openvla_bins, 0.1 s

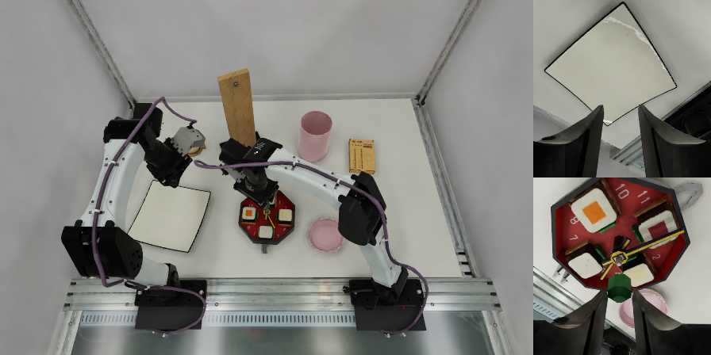R -5 71 918, -8 40 91, 57 -73 37, 22. L -261 1 878, 26 31 91, 64 65 -40, 34. Camera 970, -3 -49 -87

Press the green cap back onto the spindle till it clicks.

129 130 131 128 128 128 0 128 128 128 128 128 128 99
